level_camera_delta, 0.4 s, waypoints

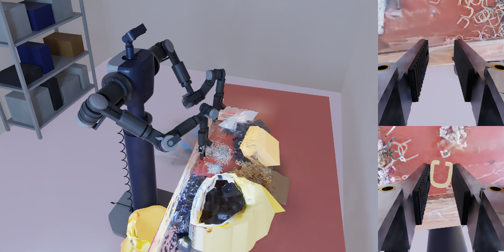R 81 1283 1552, 0 100 -3, -40 -3 -92, 21. L 168 1175 1800, -7 99 9, -42 5 -90, 25. Camera 1319, 0 56 83, 100 0 0

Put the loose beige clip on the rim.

R458500544503500500492 L500499500500500500502
